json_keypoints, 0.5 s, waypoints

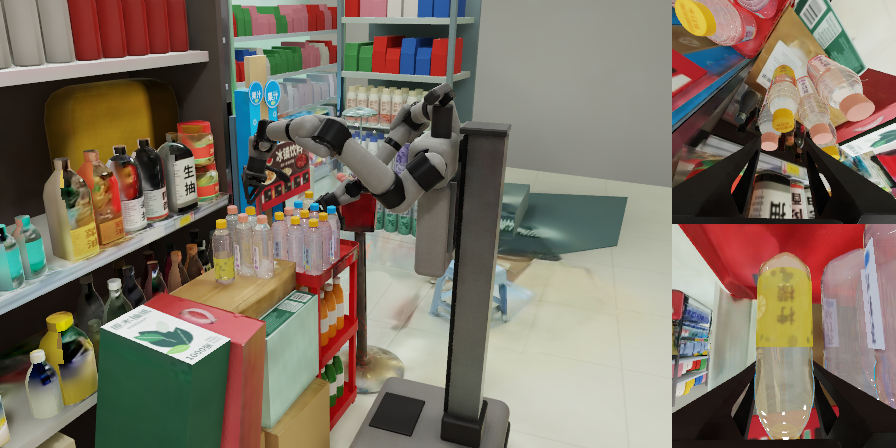R 497 -206 133, 84 6 -54, -7 100 0, 57. L 544 143 290, 20 15 -97, -57 82 1, 51. Camera -345 1682 846, 34 -88 -34, -93 -36 0
{"right": {"points": [396.7, -213.8, 197.5, 500.0, -244.7, 132.6, 494.6, -168.3, 132.7]}, "left": {"points": [519.7, 124.7, 406.1, 523.9, 172.1, 290.4, 564.4, 113.5, 289.7]}}

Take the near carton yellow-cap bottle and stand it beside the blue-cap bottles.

{"right": {"points": [398.8, -211.5, 177.9, 503.4, -249.3, 113.0, 495.6, -156.4, 113.3]}, "left": {"points": [519.7, 124.6, 406.3, 523.8, 172.4, 290.6, 564.7, 113.1, 289.9]}}
